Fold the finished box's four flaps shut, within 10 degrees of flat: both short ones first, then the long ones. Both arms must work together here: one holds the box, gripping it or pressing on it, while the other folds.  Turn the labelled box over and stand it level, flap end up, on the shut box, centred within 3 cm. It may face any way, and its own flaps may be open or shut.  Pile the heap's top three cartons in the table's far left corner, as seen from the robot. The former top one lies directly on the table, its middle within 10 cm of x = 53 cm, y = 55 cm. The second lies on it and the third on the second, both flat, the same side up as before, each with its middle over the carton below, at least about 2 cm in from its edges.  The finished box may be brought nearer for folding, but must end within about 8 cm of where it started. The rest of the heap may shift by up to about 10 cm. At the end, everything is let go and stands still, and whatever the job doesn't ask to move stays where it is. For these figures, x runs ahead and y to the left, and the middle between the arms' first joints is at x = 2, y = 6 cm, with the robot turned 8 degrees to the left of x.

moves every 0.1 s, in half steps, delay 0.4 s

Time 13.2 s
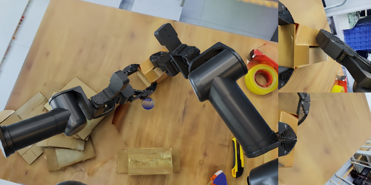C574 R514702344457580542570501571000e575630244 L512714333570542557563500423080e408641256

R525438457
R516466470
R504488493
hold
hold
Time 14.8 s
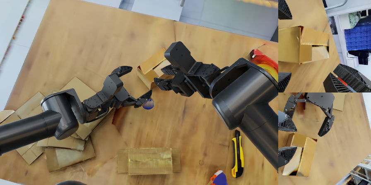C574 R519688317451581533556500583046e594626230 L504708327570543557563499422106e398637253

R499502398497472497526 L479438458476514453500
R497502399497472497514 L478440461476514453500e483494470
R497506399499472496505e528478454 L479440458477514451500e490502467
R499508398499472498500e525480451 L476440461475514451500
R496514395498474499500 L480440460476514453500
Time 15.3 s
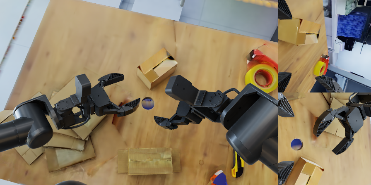C574 R518686292447582519534500594101e605619219 L499692313588524540546464419106e386630248

R499516398497474497500 L480438462478514452500
R495514407498476499500 L482444461479514456500
R497512420498480499500 L485450465479514458500
R500510435498484499500 L488460474484510467500
R499506446498486499500 L490468482486506475500
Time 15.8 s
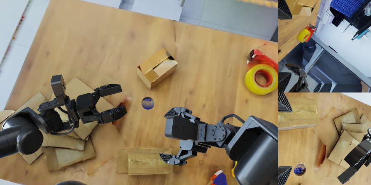C574 R518688268446584506510499599106e611613210 L494676300597489523510432427106e384629243

R500504471498492499500 L494480493494504487500e504506486
R498502488 L501492502e503506491
L498494509
L500496506
L500496506
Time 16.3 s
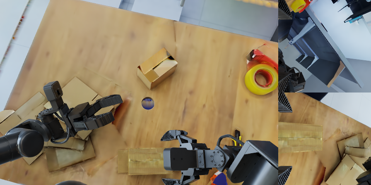C574 R517690253447584498497501600106e613609205 L491668292593468517484423439106e385631241

L500496506
L499496504
L499496504
hold
hold
hold
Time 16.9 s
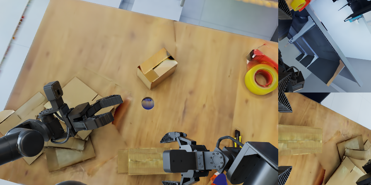C574 R517690253447584498497501600106e613609205 L491668293593467518485423438106e385631240

hold
R492522502
R484544503
R474562497499502502500
R467570495
R462572492
R458568492
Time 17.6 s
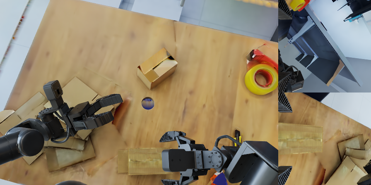C574 R516694254447585498497500600106e612612206 L491668294593467518485423438106e385631240

R469546493498500501462
R484526494498500501462
R494510500500500500466
R498504499500500500479
R507488481500500500486
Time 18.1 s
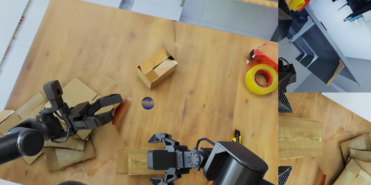C574 R507709254446584498497501600102e606621208 L491668294593467518485423438106e385631240

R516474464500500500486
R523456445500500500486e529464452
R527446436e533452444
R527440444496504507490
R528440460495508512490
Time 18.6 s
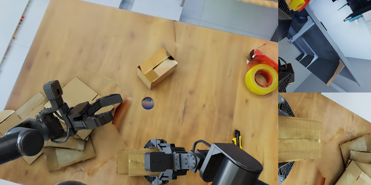C574 R508708251446584498497500600083e607620206 L491668294593467518485423438106e385631240

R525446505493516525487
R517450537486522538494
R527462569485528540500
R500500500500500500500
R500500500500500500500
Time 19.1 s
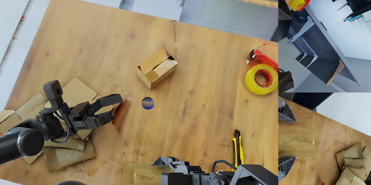C574 R513693240436577498502505600069e614608196 L491668294593467518485423438106e385631240

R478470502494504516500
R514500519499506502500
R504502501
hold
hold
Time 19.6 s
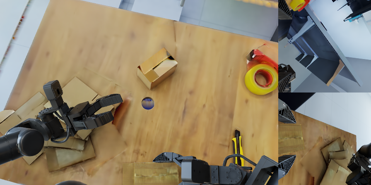C574 R514688246424565500510512599068e616603194 L491668294593467518485423438106e385631240

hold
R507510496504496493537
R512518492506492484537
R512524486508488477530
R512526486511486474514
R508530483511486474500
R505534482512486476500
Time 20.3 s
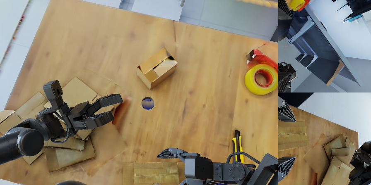C574 R516691246429570499508510599091e616604194 L491668294593467518485423438106e385631240

R485540486506490486500
R470544490501494496500
R463550494
R463554494
R471540494498500501462
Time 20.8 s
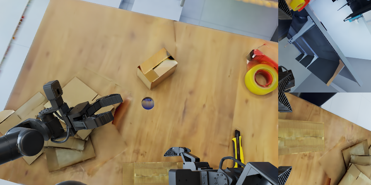C574 R519700243446584500498499600106e614609196 L491668294593467518485423438106e385631240

R484526494500500500462
R493512498500500500466
R495504497500500500479
R498502499500500500486e496506493
R499502498500500500486
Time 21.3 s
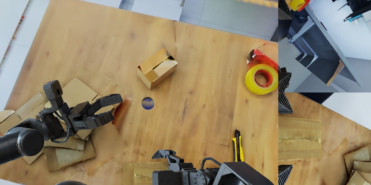C574 R512710243447585499497499600089e609618199 L491668294593467518485423438106e385631240

R499502498500502500486
hold
R500478494
R502456491
R499430496499500504490
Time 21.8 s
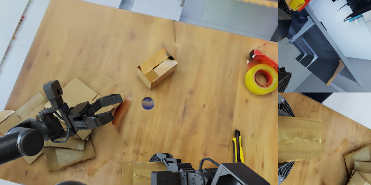C574 R512710243446584500497499600083e608618198 L491668294593467518485423438106e385631240

R499420504498502509490
R505426530494512523490
R509436550491520534490
R524452572489526539490
R524458574486528546490
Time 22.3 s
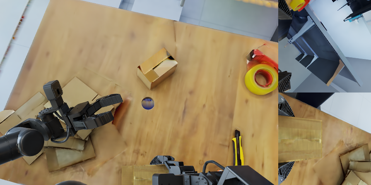C574 R511697241442581498500503600083e611613197 L491668294593467518485423438106e385631240

R527462577485530548490
R525464572483530547490
R519464571483530549490
R517462570483528549490e476546490
R519464570483528549490e470552490
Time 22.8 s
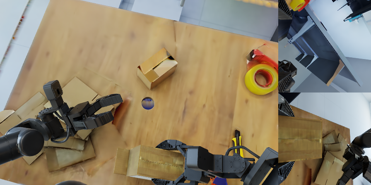C574 R514683257414551506519520596083e613609194 L491668294593467518485423438106e385631240

R517460572484530551490
R517462570483530549490
R514460569483530549490
R516458568484528551490
R516458566484528551490
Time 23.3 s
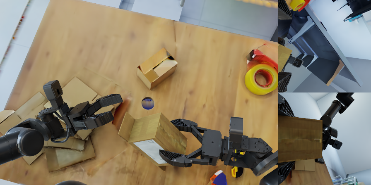C574 R518672275404510525527547584083e608618193 L491668294593467518485423438106e385631240

R515460564486528546490
R513462557488526543490
R511468545490520536490
R508476535492516529490
R506486519496508516490e479518492
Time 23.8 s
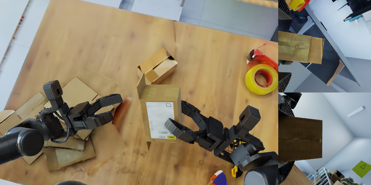C574 R521662291415478548522568570083e601628194 L491668294593467518485423438106e385631240

R503494503
R506498500
hold
hold
R502496499
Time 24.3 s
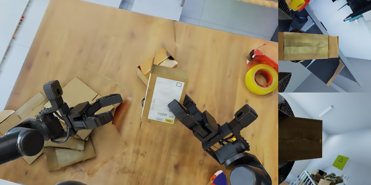C574 R523658299427465559514576563083e595633193 L491668294593467518485423438106e385631240

hold
hold
hold
hold
hold
hold
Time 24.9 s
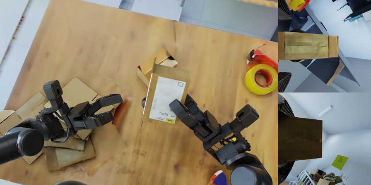C574 R523657299427465559514576563083e594634193 L491668294593467518485423438106e385632240

hold
L518492505
L536484510501498502500
L556474515
L567470514501498502500
L572468516
L571468514
L570472512
L568474511
L546484507500500500462
